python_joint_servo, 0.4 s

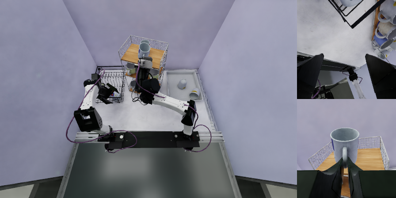R joints 65 106 106 54 62 -38, 327 25 532, 92 -12 38, -4 -98 -20, 8. L joints 11 84 73 -66 19 -44, 282 278 186, 27 -25 -93, 74 -56 37, 91. Camera -181 -1 956, 50 0 -87, -1 -100 -1
right.servo_j([1.138, 1.856, 1.858, 0.934, 1.086, -0.659])
right.gripper.move(0.008)
left.servo_j([0.188, 1.461, 1.279, -1.153, 0.337, -0.771])
left.gripper.move(0.091)

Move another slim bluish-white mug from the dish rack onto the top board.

right.servo_j([1.014, 2.056, 2.167, 0.759, 1.280, -0.792])
right.gripper.move(0.000)
left.servo_j([0.230, 1.470, 1.290, -0.979, 0.109, -0.448])
